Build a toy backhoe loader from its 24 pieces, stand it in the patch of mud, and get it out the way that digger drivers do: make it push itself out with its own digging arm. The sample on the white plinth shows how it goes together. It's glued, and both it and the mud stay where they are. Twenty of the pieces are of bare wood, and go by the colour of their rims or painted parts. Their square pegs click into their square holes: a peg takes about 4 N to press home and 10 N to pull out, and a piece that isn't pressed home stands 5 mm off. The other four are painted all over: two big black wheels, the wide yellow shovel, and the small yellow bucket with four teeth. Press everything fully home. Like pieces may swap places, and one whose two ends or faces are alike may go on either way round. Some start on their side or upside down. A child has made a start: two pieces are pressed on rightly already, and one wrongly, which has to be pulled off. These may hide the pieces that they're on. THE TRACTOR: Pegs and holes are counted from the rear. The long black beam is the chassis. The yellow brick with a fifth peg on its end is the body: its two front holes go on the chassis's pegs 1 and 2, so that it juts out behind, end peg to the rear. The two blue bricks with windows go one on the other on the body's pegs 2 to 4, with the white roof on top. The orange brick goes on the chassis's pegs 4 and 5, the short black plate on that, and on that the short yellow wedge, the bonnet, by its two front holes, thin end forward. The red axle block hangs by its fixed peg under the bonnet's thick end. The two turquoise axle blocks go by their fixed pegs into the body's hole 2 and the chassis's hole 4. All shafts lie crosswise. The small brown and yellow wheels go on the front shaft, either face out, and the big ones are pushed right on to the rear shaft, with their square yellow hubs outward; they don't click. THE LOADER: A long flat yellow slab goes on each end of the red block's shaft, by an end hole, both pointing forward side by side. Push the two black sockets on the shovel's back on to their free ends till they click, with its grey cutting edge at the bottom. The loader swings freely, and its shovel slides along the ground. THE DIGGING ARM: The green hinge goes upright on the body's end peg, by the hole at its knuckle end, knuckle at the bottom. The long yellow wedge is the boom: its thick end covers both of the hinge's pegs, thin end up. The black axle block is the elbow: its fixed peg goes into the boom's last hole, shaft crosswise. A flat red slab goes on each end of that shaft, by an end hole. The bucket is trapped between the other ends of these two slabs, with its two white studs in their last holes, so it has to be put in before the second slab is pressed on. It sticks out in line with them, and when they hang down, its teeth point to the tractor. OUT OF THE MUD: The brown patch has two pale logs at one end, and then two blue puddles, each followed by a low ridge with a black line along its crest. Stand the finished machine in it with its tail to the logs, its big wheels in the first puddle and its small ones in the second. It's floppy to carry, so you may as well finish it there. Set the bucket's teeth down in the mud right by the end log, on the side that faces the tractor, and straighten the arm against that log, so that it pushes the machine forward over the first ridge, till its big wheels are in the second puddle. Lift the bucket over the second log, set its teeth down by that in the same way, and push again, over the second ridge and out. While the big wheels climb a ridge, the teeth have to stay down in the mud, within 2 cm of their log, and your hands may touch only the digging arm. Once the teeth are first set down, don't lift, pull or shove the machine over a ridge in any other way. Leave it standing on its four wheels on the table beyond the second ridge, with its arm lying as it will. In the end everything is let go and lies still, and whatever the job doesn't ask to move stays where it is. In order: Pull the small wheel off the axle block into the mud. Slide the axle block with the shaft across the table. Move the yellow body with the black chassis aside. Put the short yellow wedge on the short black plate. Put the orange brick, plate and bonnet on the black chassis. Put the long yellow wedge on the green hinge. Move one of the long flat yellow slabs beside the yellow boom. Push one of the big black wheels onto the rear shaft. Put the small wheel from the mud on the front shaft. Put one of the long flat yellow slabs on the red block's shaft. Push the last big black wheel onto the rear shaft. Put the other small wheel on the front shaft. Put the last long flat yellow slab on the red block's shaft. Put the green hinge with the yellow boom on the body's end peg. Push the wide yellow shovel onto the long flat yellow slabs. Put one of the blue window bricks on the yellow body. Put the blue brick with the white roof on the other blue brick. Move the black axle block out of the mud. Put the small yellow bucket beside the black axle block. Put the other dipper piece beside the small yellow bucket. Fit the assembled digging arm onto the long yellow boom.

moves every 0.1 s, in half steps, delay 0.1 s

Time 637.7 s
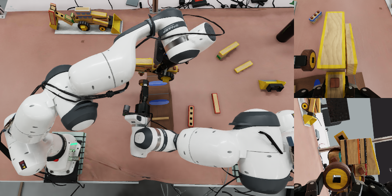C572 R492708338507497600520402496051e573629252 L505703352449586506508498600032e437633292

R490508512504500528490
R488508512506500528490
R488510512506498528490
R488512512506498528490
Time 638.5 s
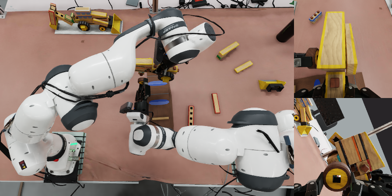C572 R491709341508498600546411494051e572630253 L505703352449586506508498600032e437633292

R486512514506498528490
R488512514506498524490
R490510514506500520490
R490508516506500514490
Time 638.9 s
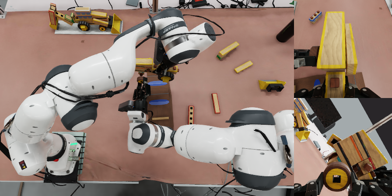C572 R490709343508498600557418494051e571631254 L505703352449586506508498600032e437633292

R492506518504500508490
R492506516504498506490
R494506514
R494506510
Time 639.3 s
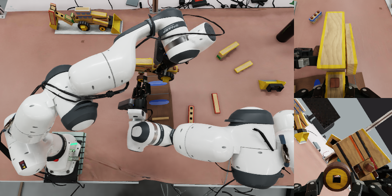C572 R489710345509498600560420493051e571632254 L505703352449586506508498600032e437633292

R494504506
R492504504
R492504504
R492504504
R492504504
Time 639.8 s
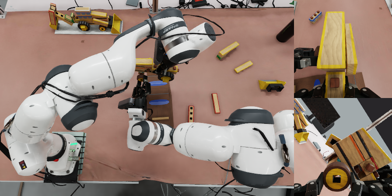C572 R489710345509498600560420493051e571632255 L505703352449586506508498600032e437633292

R492504502
R492502502
R492498500
R494496500
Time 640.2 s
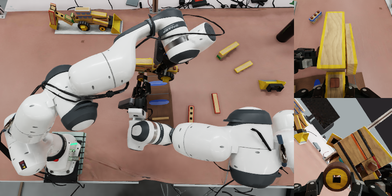C572 R489711346509497600561421493051e570633255 L505703352449586506508498600032e437633292

R496494498
R498494498
R500496498
R502496498
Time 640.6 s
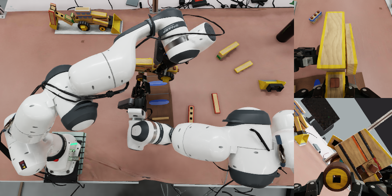C572 R488711346508496600561421492051e570633254 L505703352449586506508498600032e437633292

R502498498
R504498498
hold
R504498500
R504498500
R504500500
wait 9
R500496496
R500496494
R500494492
R502494490
R502494494
R504494496
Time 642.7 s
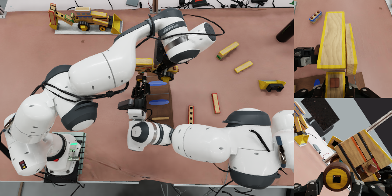C572 R488710345507496600561421492051e570633254 L505703352449586506508498600032e437633292

R504496500
R504496502
R504496504
R504496506
R504496504
R504496504
R504498504
R504498502
R504498502
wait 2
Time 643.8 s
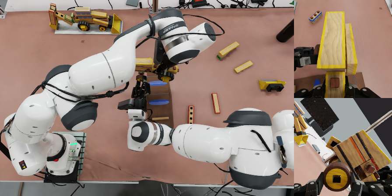C572 R488710345507495600561421492051e570633254 L505703352449585506508498600032e437633292

hold
hold
R498504502
R498504502
R498504500
R496504500
R496504500
R496504500
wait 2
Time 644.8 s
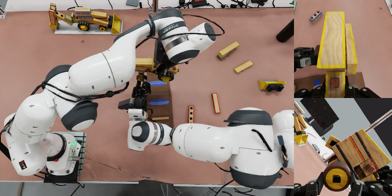C572 R489710345508496600561421492051e570632254 L505703352449585506508498600032e437633292

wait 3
R496498500
R494498500
R494498502
R496500502
R498500504
R498502504
R498502504
R498500504
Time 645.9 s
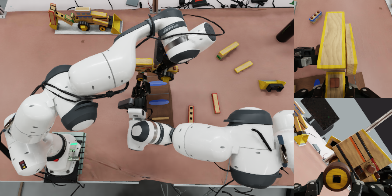C572 R489710346508496600561421493051e570632254 L505703352449585506508498600032e437633292

R498500504
R496500504
R496500504
R496500506
R498500506
R498500506
R498500508
R498500508
R498500510
R498500510
R498500510
R498500512
R498500512
R500500510
R500502510
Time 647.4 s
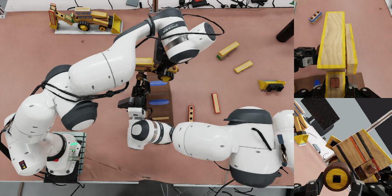C572 R488710347507497600561421493051e570632255 L504703352448585506508498600032e437633292

R500502508 L502502496
R500502508 L502502496
R500502508 L502502496
R500502506 L502502496
R500500506 L502502496
R500500504 L502502496
R500502500 L502502496
R500502498 L502502496
R500502494 L502502496
R498502492 L502502496
R498502488 L502502496
R496502488 L502500496
R496502490 L502500496
R496502490 L502500496
R496500490
R496500492
R496500494
R498498494
R498498496
R500498498
